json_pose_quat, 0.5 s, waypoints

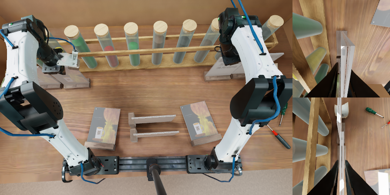R 423 -352 171, 3 -51 -86, -100 -5 -1, 15. L 391 381 156, -1 0 -100, -100 -5 1, 15. Camera 62 27 786, 31 -1 -95, -2 -100 0
{"right": {"position": [0.423, -0.352, 0.171], "rotation": [0.179, 0.698, -0.665, 0.196], "gripper": 0.015}, "left": {"position": [0.391, 0.381, 0.156], "rotation": [0.003, 0.725, -0.689, -0.006], "gripper": 0.015}}

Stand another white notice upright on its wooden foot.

{"right": {"position": [0.423, -0.342, 0.184], "rotation": [0.163, 0.694, -0.670, 0.206], "gripper": 0.056}, "left": {"position": [0.391, 0.380, 0.173], "rotation": [-0.009, 0.725, -0.689, 0.009], "gripper": 0.054}}
